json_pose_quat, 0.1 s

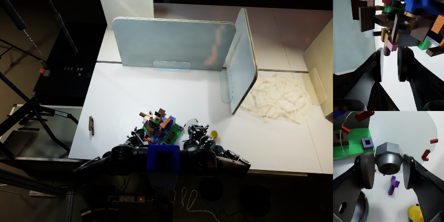R 313 -164 128, 73 39 -55, 63 -70 33, 38. L 254 134 186, 80 -39 -46, -46 9 -88, 20. Camera -200 -13 1278, 48 1 -88, 4 -100 1
{"right": {"position": [0.313, -0.164, 0.128], "rotation": [0.021, -0.793, -0.384, -0.472], "gripper": 0.038}, "left": {"position": [0.254, 0.134, 0.186], "rotation": [0.247, -0.496, 0.696, -0.457], "gripper": 0.020}}

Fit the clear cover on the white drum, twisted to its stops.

{"right": {"position": [0.304, -0.111, 0.122], "rotation": [0.080, -0.717, -0.441, -0.533], "gripper": 0.023}, "left": {"position": [0.249, 0.119, 0.180], "rotation": [0.267, -0.430, 0.737, -0.448], "gripper": 0.019}}
